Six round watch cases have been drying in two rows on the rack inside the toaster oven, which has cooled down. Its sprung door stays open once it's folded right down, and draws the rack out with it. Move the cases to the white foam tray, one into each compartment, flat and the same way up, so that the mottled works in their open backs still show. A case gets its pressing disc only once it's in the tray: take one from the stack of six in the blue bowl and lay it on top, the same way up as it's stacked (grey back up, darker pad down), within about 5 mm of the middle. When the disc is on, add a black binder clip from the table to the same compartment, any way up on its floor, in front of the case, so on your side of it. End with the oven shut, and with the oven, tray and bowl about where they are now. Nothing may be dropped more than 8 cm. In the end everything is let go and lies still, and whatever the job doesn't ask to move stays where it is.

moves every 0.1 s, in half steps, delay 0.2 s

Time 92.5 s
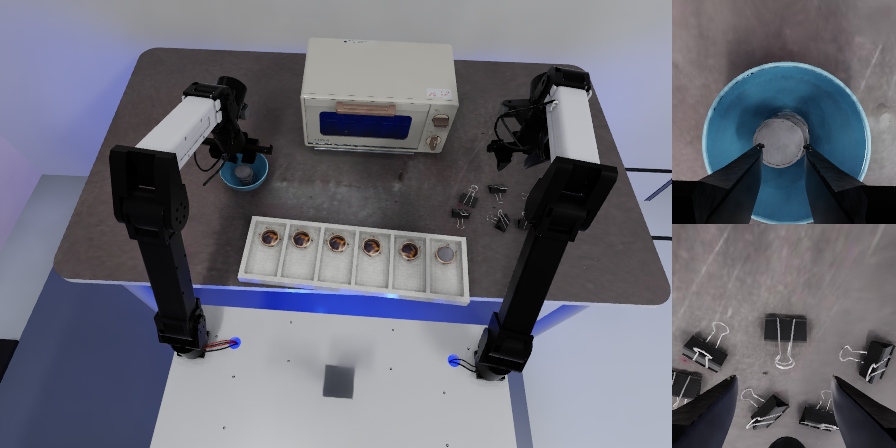C561 R608696390500600501600500507058 L445694395504597526598502478026

L504496500
L502498500
hold
hold
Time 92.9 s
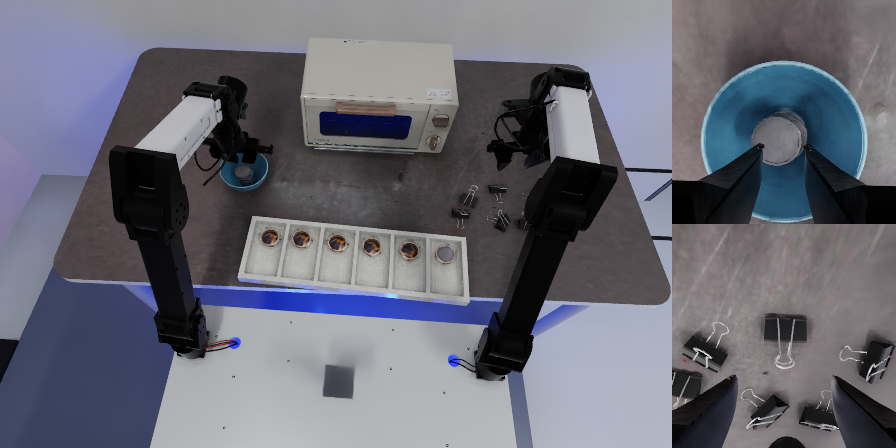C561 R608696390500600501600500507058 L445694395504596526598502478026

L500498500500500498523
L500500500500500500523
L500500500500500500513
hold
hold
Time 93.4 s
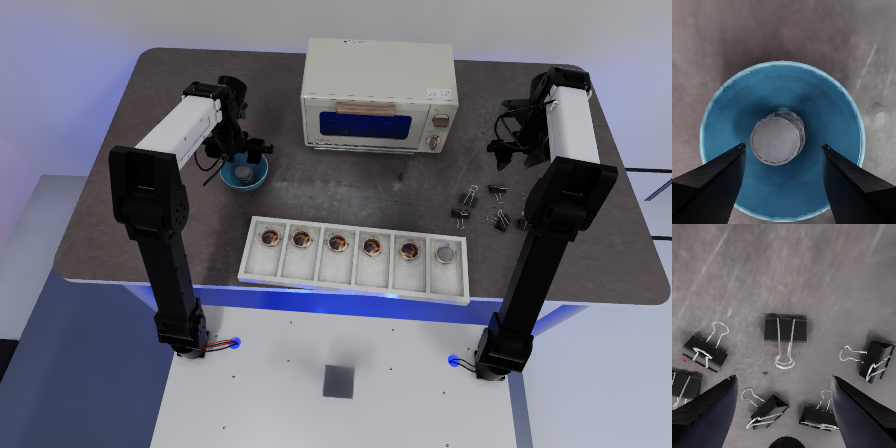C561 R608696390500600501600500507058 L445694395505596526598501478048

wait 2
L494518500
L488538501
L490546505
L496542508
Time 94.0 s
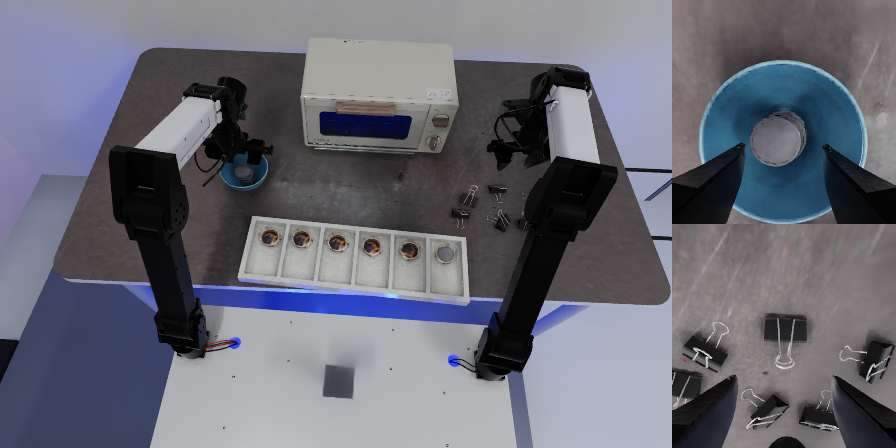C561 R608696390500600501600500507058 L444697394504597526598501479048

L500526508502502500477
L500512504500502500477
L500506502500502500487
L500506500
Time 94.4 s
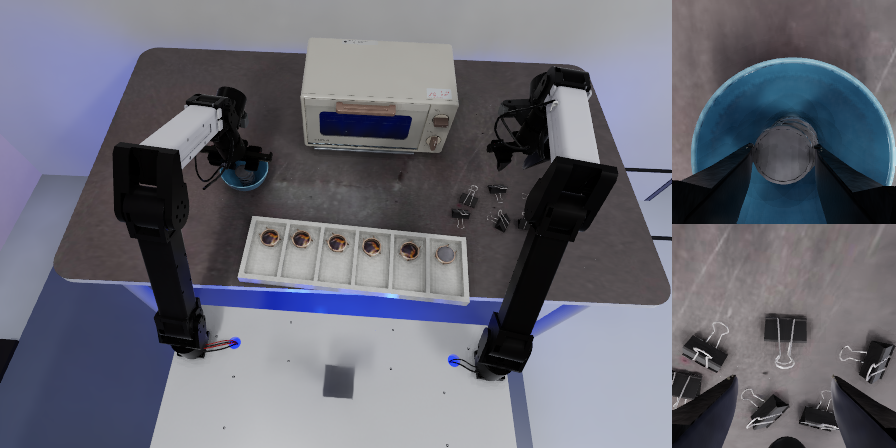C561 R608696390500600501600500507058 L444701396504596527598501479027

L500506500
L500506500
L500506500
L502490498
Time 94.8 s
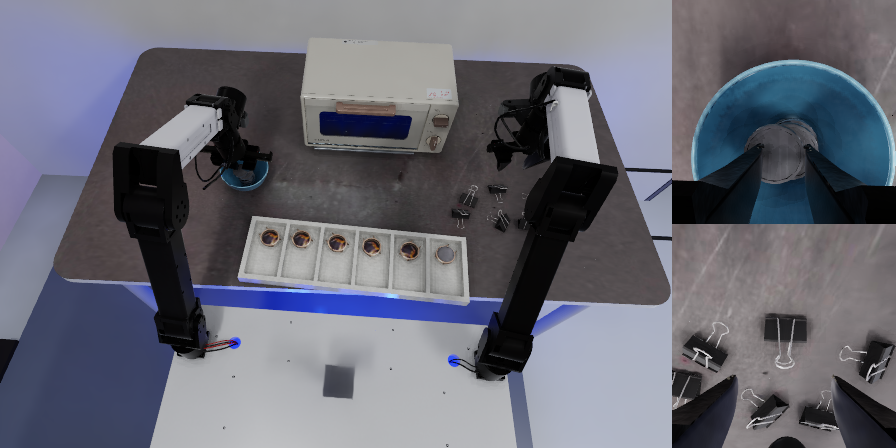C561 R608696390500600501600500507058 L444701396504596527598501479026

L506474496
L508458496
L510450494
L506466494
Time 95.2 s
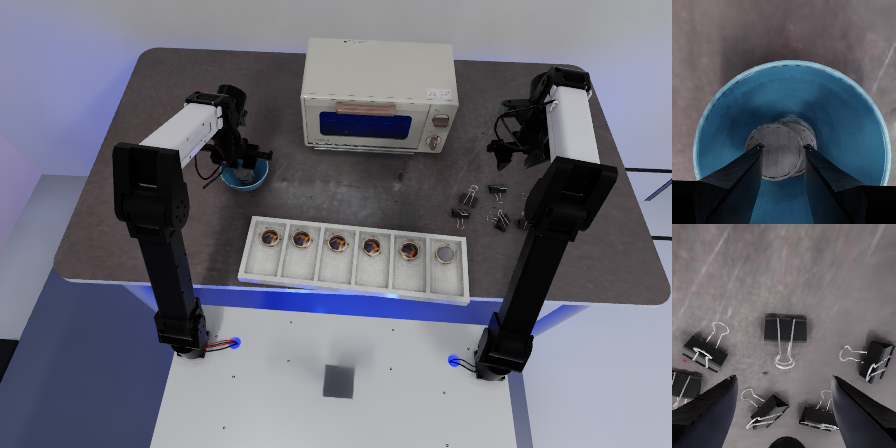C561 R608696390500600501600500507058 L444698396504596526598501478026

L502484494
L500494496
L500494498
L500494498
